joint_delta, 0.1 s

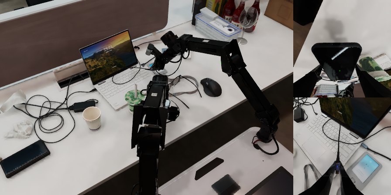R joints 12 143 126 -38 -27 -21, 583 -109 68, 40 53 -74, 69 -71 -14, 10. L joints -42 100 74 -45 -2 -173, 300 56 82, 23 -18 -96, 72 69 5, 80. Camera -248 477 929, 57 -38 -73, -55 -83 0

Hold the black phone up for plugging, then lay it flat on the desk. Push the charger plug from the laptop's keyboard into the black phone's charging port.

R479428454486429540490 L483439508488488564459
